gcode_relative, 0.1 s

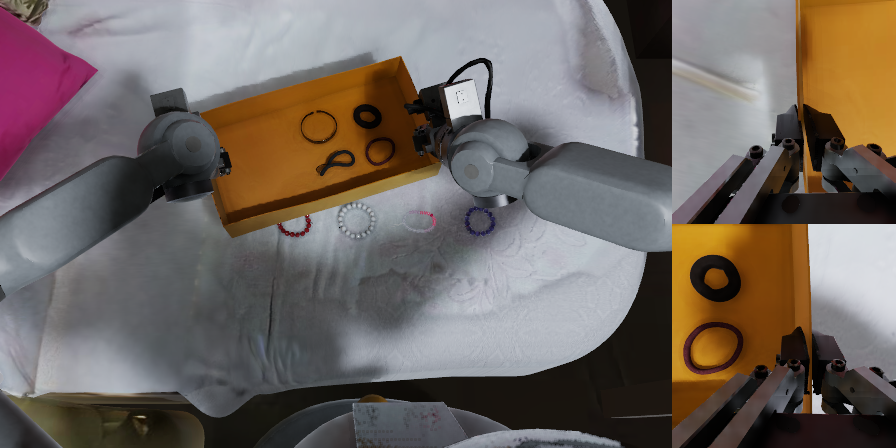R 585 -85 116, 55 13 -83, 28 -96 3, 5. L 507 273 108, 30 6 -95, 27 -96 2, 8. Camera 100 64 1099, 31 0 -95, 0 -100 0

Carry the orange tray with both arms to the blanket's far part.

T1 G91 G1 X7.7 Y-16.7 Z-0.4 A0.2 B0.2 C-2.5 S0.0
T2 G91 G1 X22.2 Y-14.3 Z1.2 A0.5 B0.3 C-2.4 S0.0
